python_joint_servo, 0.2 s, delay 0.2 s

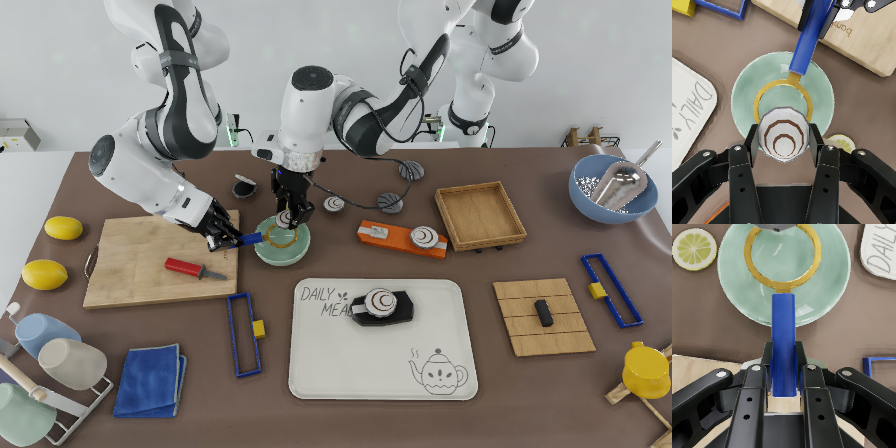R joints 26 4 -20 -128 38 124 -118, 502 -242 86, -9 49 -87, 98 21 1, 20. L joints -36 22 -19 -98 6 133 5, 469 -128 119, 12 -20 -97, -85 -53 0, 51. Camera 1044 -44 891, -58 3 -81, 3 100 1
right.servo_j([0.456, 0.069, -0.354, -2.228, 0.670, 2.163, -2.067])
right.gripper.move(0.020)
left.servo_j([-0.631, 0.387, -0.329, -1.714, 0.112, 2.325, 0.093])
left.gripper.move(0.051)

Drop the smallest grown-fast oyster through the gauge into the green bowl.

right.gripper.move(0.000)
left.servo_j([-0.661, 0.480, -0.312, -1.619, 0.149, 2.295, 0.070])
left.gripper.move(0.010)
